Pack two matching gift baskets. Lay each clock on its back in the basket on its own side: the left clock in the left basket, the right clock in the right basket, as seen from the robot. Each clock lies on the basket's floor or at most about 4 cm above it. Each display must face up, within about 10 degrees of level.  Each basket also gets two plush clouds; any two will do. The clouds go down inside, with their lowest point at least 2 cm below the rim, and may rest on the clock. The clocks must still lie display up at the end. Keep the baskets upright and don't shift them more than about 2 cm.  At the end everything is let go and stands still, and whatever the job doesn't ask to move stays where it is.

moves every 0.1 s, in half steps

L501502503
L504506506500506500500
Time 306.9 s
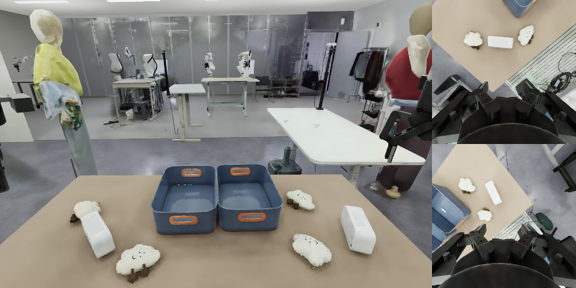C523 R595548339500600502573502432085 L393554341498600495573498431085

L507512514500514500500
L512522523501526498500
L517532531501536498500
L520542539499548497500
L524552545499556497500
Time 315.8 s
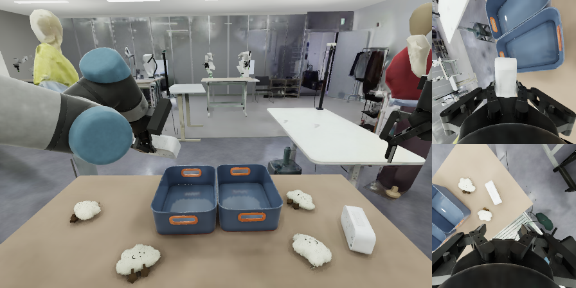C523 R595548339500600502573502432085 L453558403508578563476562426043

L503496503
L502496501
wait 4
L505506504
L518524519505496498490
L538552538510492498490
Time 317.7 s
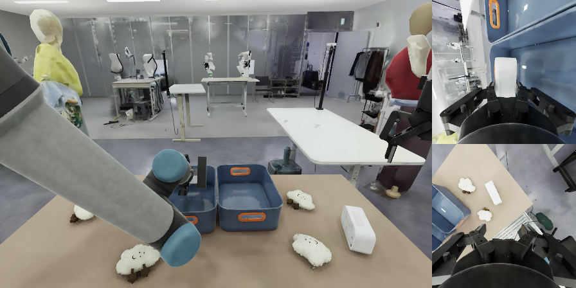C523 R595548339500600502573502432085 L473600420501559581498581441043

L506548500506494496490
L503526499
L500514500
L500508500
L500504500
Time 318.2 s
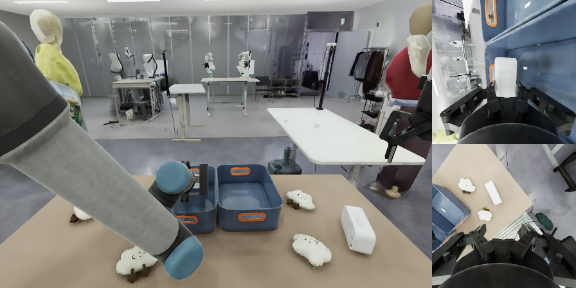C523 R595548339500600502573502432085 L474604420500558582500582442043

hold
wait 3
L498512499
L498524499501500503490
L498526499
L498522499501502503540
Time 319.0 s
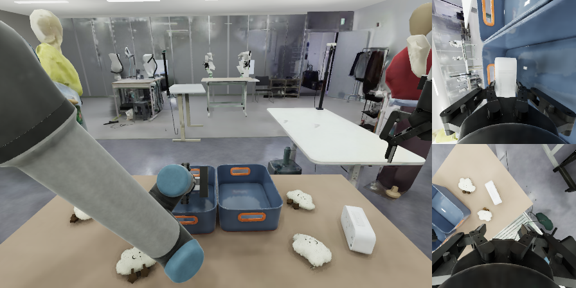C523 R595548339500600502573502432085 L473606420500557582500582443043

L500514500499502502540
L500508500500502500540
L500504500500500500540
L500502500500500500540
L498500499500500500526
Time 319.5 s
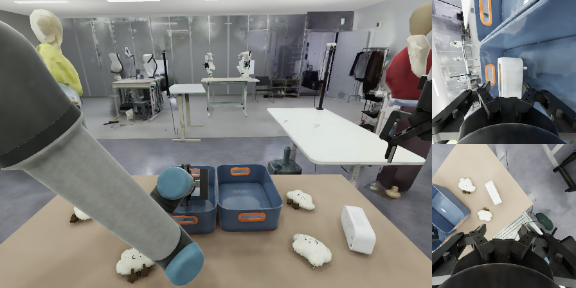C523 R595548339500600502573502432085 L474608420500557582499582443079

L498500499500500500511
hold
hold
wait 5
L500498489
L500498478
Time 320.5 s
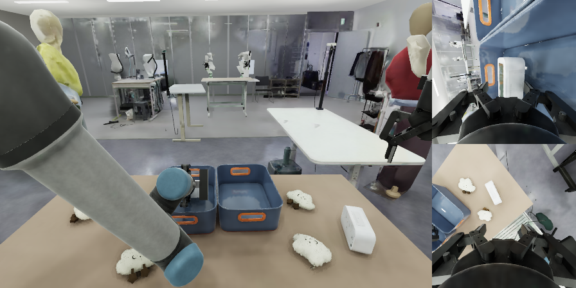C523 R595548339500600502573502432085 L473608419500557582499582443085

L501498472
L501488461489500500500
L502480455477500499500
L502454460477500499500
L499432467481500499500
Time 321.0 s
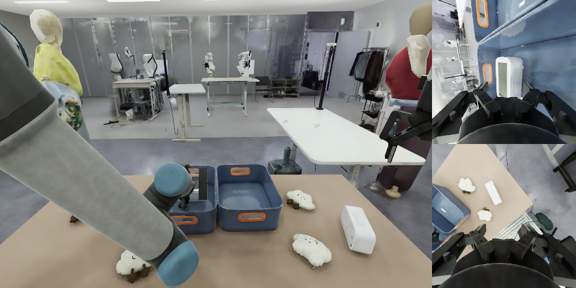C523 R595548339500600502573502432085 L473606414500563578499578437085

L489404454474492495500
L479384441466484492500
L464380411456476490500
L450380383449472487500
L455408401459476489500
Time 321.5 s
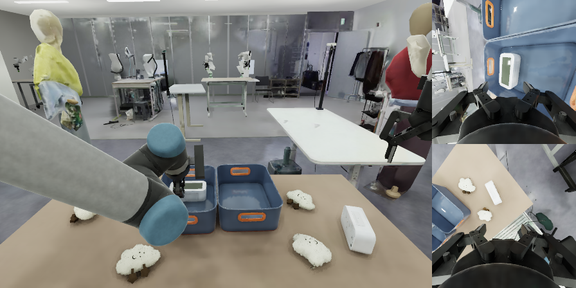C523 R595548339500600502573502432085 L469591404496576565508565424085

L450410388457476488500
L446412377455474489500
L446414377455474489500
L446414377455476489500
L454428398463480491500
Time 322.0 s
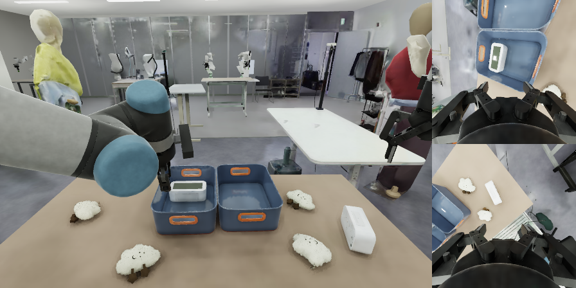C523 R595548339500600502573502432085 L461578387494589544521545413085

L463440417471484492500
L474456443479488493500
L484468461487492495500
L492478477493494497500
L497486488
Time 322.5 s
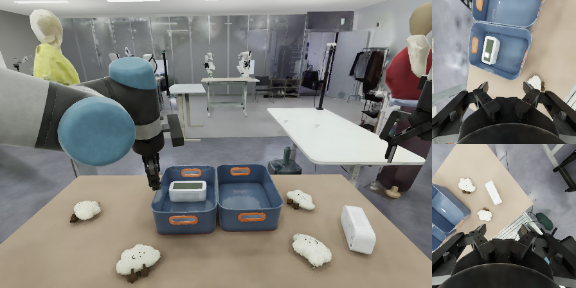C523 R595548339500600502573502432085 L457573378494594534527534410085

L500490496
L501492498
L502492501
L502492501
L502494501
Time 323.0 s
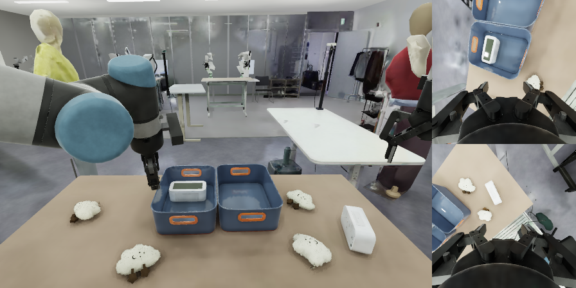C523 R595548339500600502573502432085 L457572377494594533528534410085

L502496501
hold
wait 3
L495528487494498498500
L483590454479492493500
L461666407461482490500
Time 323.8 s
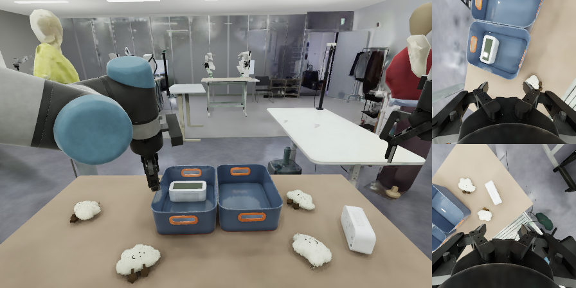C523 R595548339500600502573502432085 L457575376495595531530531410085

L437726361445472486500
L443694378453476489500
L434690363450472490500
L441650382460476492500
L455608411470482494500
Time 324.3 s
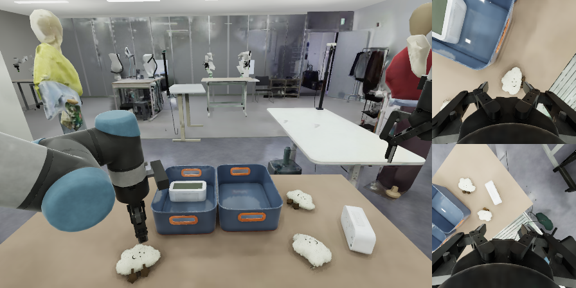C523 R595548339500600502573502432085 L449603358499600507543506410085

L468570441479488498500
L480540465489494500500
L488522482494496500500
L491514490
L493510495
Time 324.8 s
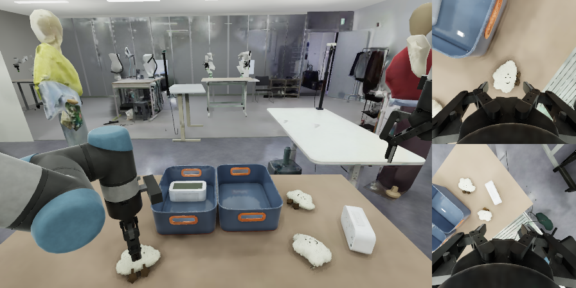C523 R595548339500600502573502432085 L446609352501600500546500411085

L494508498
L496506498
hold
hold
hold
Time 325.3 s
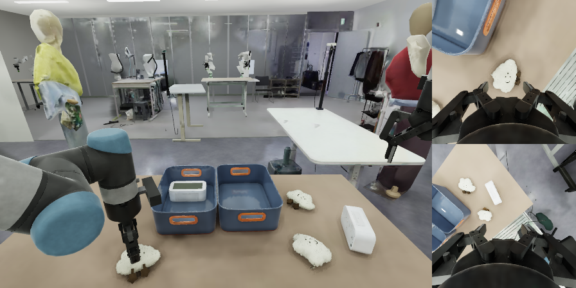C523 R595548339500600502573502432085 L446610352500600500547500412085

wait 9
L503510503
L504520506502502501500
L505532509
L503540508
L502548505
L499550502
